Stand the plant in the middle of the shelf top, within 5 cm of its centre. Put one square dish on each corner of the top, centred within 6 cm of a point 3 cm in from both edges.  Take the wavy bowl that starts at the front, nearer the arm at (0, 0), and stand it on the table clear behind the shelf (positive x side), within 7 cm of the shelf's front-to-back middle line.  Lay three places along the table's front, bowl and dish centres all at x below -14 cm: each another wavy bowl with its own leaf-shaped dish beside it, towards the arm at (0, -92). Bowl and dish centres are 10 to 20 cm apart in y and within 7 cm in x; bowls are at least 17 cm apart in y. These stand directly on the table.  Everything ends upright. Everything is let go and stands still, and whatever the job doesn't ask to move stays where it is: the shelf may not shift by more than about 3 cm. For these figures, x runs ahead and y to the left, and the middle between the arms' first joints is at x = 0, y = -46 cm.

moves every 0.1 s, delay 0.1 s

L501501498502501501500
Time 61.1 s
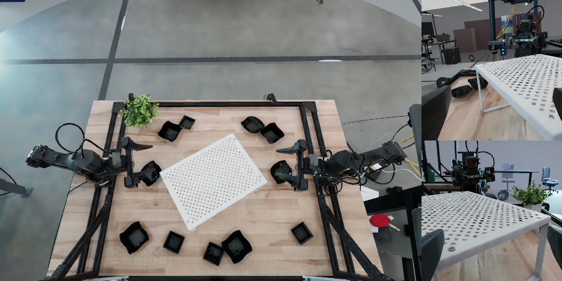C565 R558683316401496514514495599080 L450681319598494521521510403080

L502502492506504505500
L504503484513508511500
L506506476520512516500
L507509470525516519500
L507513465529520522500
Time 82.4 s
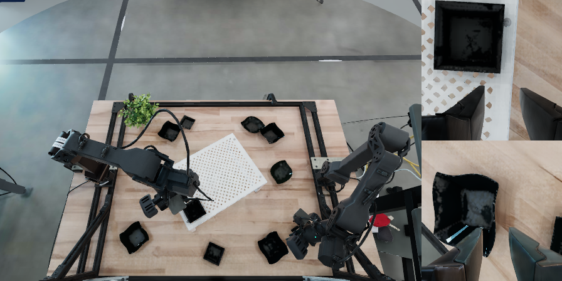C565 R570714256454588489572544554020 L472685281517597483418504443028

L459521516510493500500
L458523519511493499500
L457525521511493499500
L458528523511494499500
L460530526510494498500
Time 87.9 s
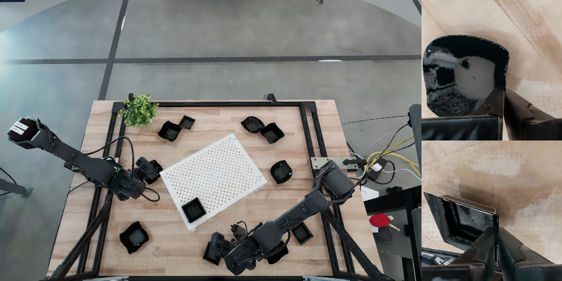C565 R510725241449584481583542464003 L431725312526592528436539433002

R500485500 L500485500
R500484500 L500485501
R500484500 L499484500
R501484499 L500484500
R500489499 L500489500
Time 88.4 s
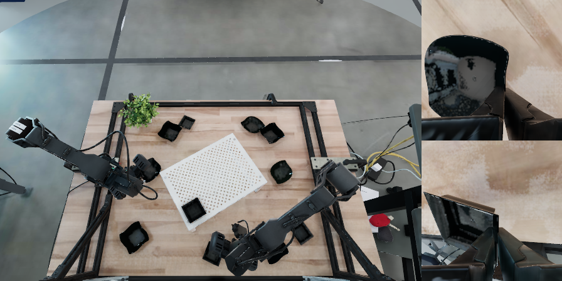C565 R510718241449584481583542464003 L431717312527592528436539433002

R500495500 L500496500
hold
hold
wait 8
L500494499500501500499
L498478498500505500499
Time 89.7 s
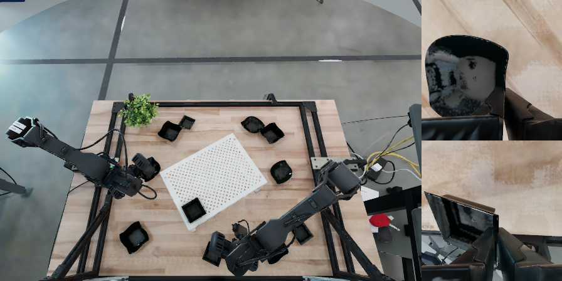C565 R510717241449584481583542464003 L431715312527592528436539433002

L493462497499510501499
L487454498499512501499
L484457500499512501499
L487471501499508501499
L494488501500504500499
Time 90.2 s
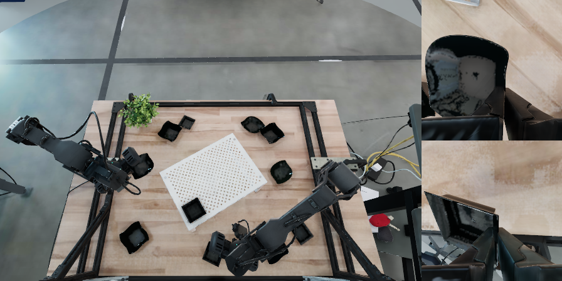C565 R510717241449584481583542464003 L426697311530593521425537445002

L498498500
hold
hold
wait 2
L500499498500502500499
L502498493499509501499
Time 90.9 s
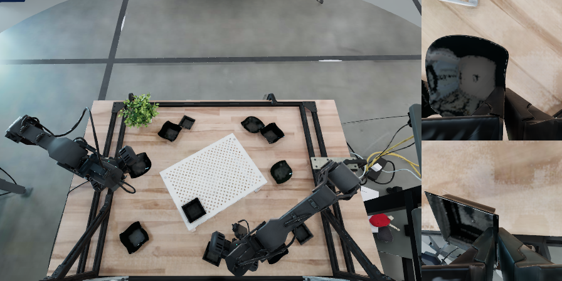C565 R510717241449584481583542464003 L426696311530593521424537446001

L504497487499518501499
L504495480498527500499
L505493475498531499499
L504491474498534498499
L503490474499533497499
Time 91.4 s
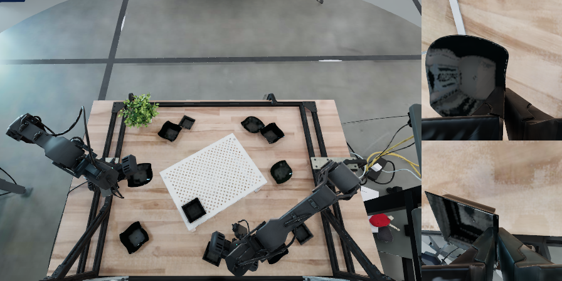C565 R510717241449584481583542464003 L427694303535593506409536477001

L501490477499530496499
L501492481499524497499
L501495489499515498499
L500498495500506499499
hold
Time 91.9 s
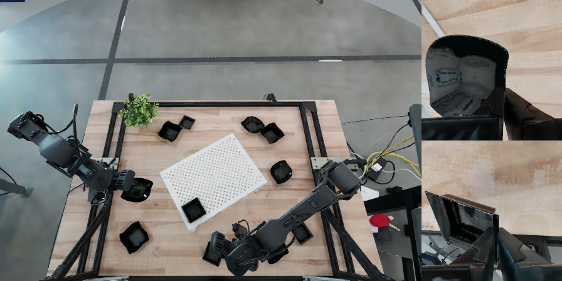C565 R510717241449584481583542464003 L428690293538592489409539515001

hold
hold
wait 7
L503500498500501500499
L509502492500503500499
L517504483500507498499
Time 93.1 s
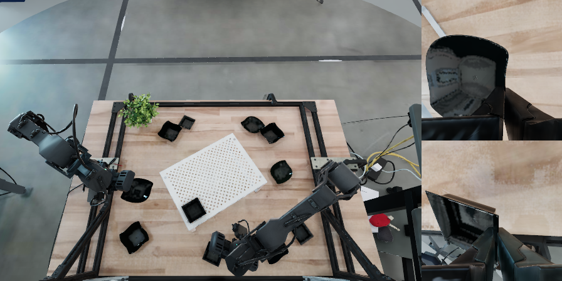C565 R510717241449584481583542464003 L428690293539591488410541515001

L525508475499510497499
L530511469499513497499
L534516464500515497499
L535519461500516497499
L534524460500516496499
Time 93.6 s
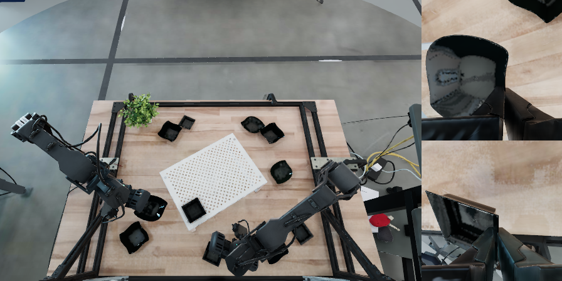C565 R510717241449584481583542464002 L442696278539590480416544533001

L532525460500516495499
L529528462500516496499
L525528465499515496499
L520527469499514496499
L515523475500512496499
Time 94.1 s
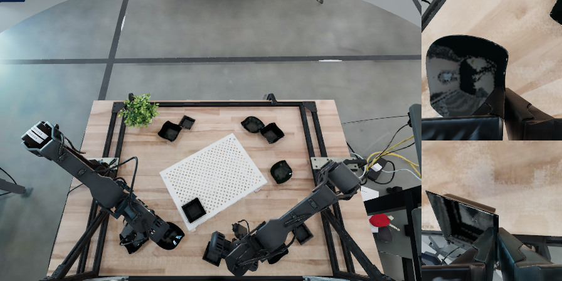C565 R510717241449584481583542464002 L458711259538587468433550555001

L510518482500509497499
L505512489500505498499
L502505496
hold
hold
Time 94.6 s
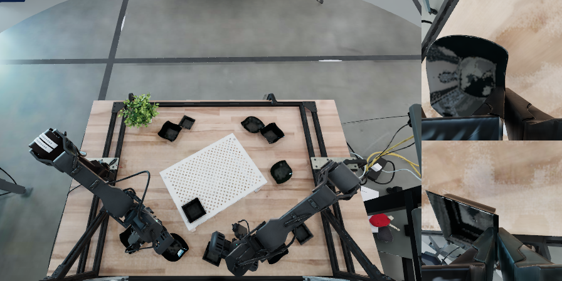C565 R510717241449584481583542464002 L460716254538586465439552560001

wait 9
R502490504
R509467517500503500498
R519441533500507500498
R531427546500509500498
R539427551500509500498
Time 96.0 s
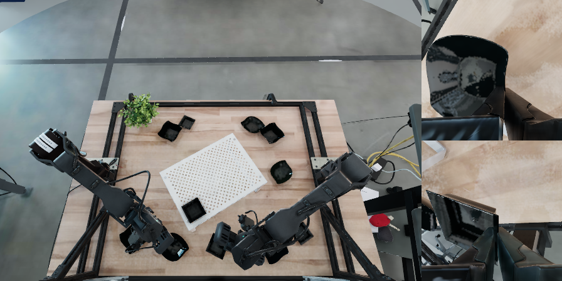C565 R515700250448584483581542459002 L460716254538586465439552560001

R539441547500508499498
R528463532500506499498
R512486514
R503498502
hold
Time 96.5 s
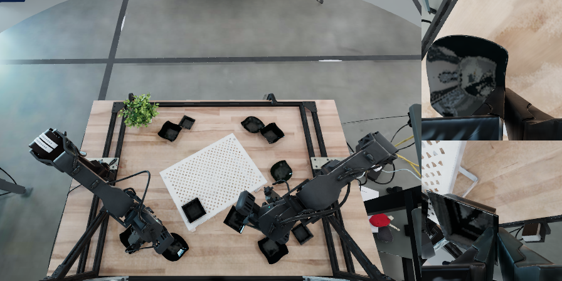C565 R527679265447584489576542451002 L460716254538586465439552560001

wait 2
R502499512500504500498
R510498538500514500498
R521496568500525500498
R531498580500531500498
R533501573500530500498
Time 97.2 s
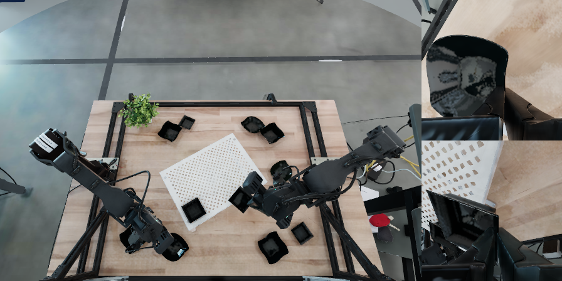C565 R533678283445584502563542435002 L460716254538586465439552560001

R525502548500520500498
R512501520499508500498
R503500504
hold
hold
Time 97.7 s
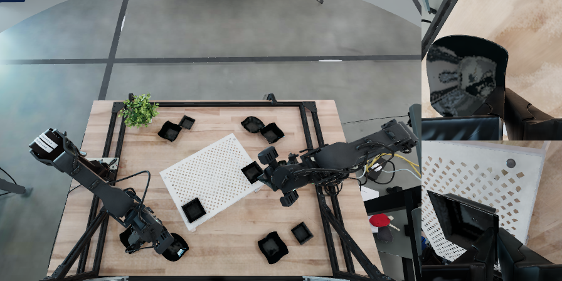C565 R541678299447584514546542422002 L460716254538586465439552560001

hold
R500506500 L500506500
R499512500 L500512499
R499515500 L500516500
R499514500 L500516500
R500515500 L501515500
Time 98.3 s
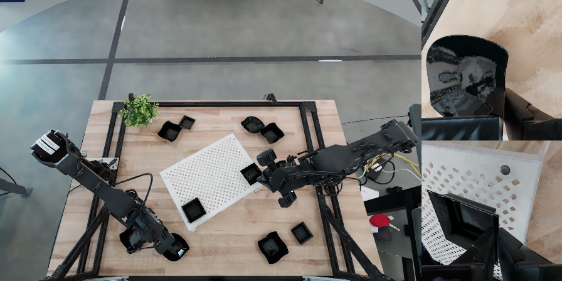C565 R540682299447584514546542422002 L460721254538586465439552560001

R500515500 L500515500
R500515500 L500515500
R499510500 L499512500
R500506500 L500507500
R500504500 L500505500
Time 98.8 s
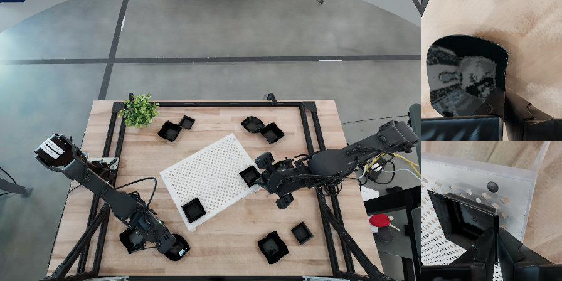C565 R540688299447583514546542422002 L460727254538586465439552560001

R500504499500500500518 L500503500500500500527
R500502500500500500518 L500502500500500500527
R500500500500500500514 L500502501500500500520
L500501501
hold
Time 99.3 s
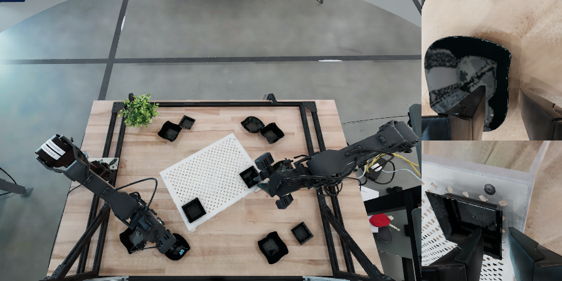C565 R540689299447583514546542422019 L460728254538585464439552560027

hold
hold
R503495499 L497496502
R507490498 L496489504
R508487498 L495487506
R508487498 L494488506
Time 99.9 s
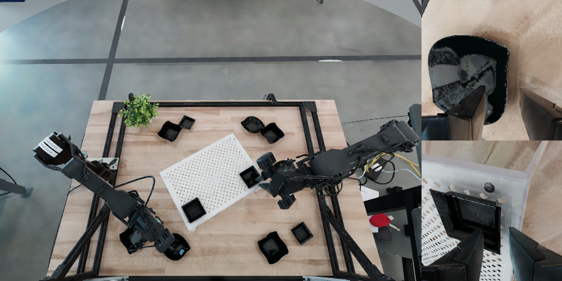C565 R543686298447584514546542422019 L459725255538585465439552560027

R508488498 L494488506
R508488498 L494487505
R509488498 L494488506
R505491499 L497491503
R504494500500501500514 L498494503500500501506
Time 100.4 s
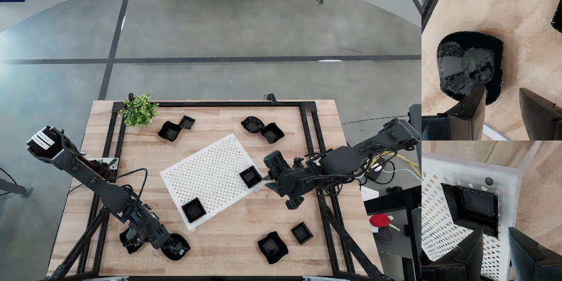C565 R546681297447584514546542422019 L456719257538585465439552560027

R504495499500500500514 L497493502500500501506
R503496499500500500509 L498495502
R501498500
hold
hold
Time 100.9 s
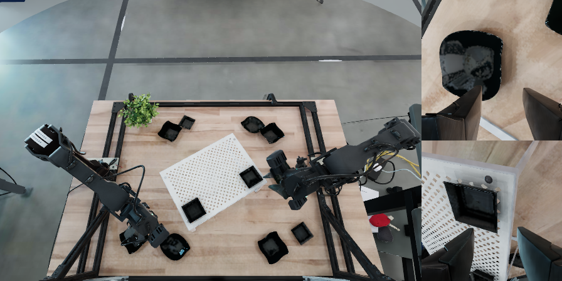C565 R547679297447584514546542422033 L456717258538586465439551560033

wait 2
L493499503499501501500
L473497510496504506500
L450496517493506512500
L434497521490507516500
L431499521489507516500
L440501517489506514500
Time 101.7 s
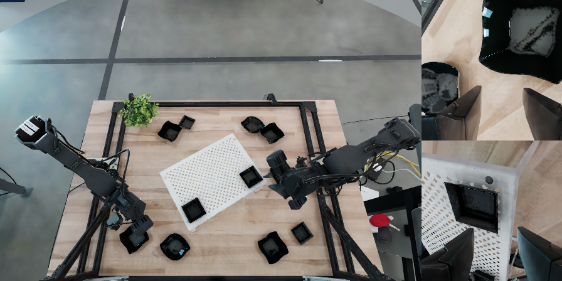C565 R547679297447583514546542422033 L432715266517585451434547559033

L461502510493504509500
L483501504497502504500
L496500500
hold
hold
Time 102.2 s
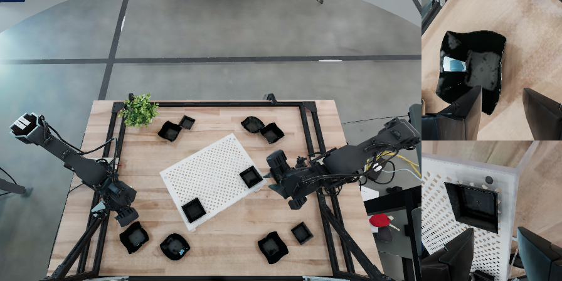C565 R547679297447583514546542422033 L422715268509583445433546558033

hold
R503504511503502499500
R512515537509504494500
R526526565515508489500
R539532575518509485500
R544529565516508484500
R533520542510505488500
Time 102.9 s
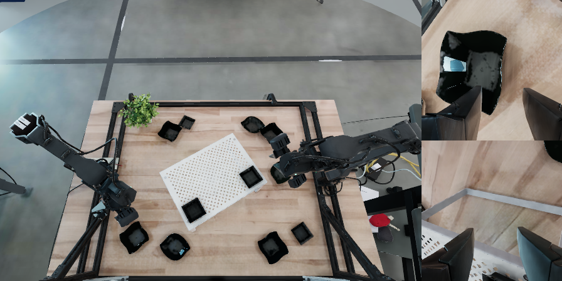C565 R558689321462586536545550426033 L422715268509583445433546558033

R515509517504502495500
R503502503
hold
hold
hold
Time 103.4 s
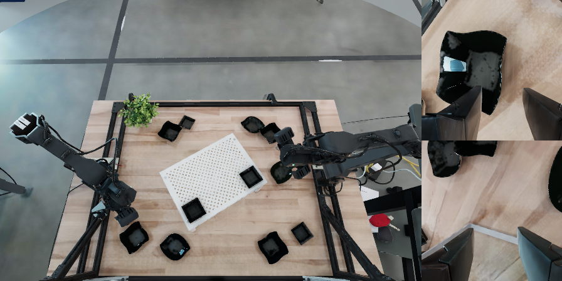C565 R564692329470586542547551428033 L422715268509583445433546558033

hold
R501507507502501497500
R504524524506504490500
R511542542509507483500
R522553550509508478500
R529550545506507479500
R524534530503504485500
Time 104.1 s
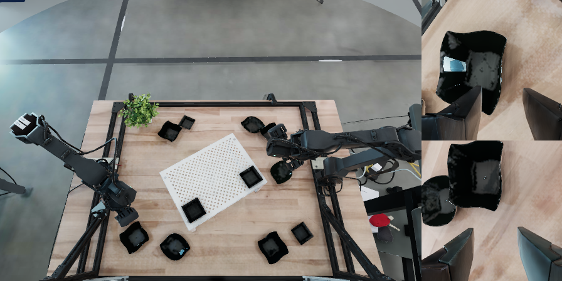C565 R570709345494585552551548429033 L422715268509583445433546558033

R512514512501502493500
R502503502
hold
hold
hold
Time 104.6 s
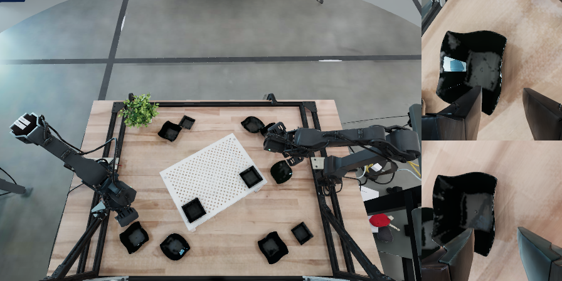C565 R575715350504584554553544428033 L422715268509583445433546558033

hold
R500504503500499501500 L500505497
R501509506 L501509493
R501511508501498500500 L502512491
R501511508 L502512491
R502509506 L501508494
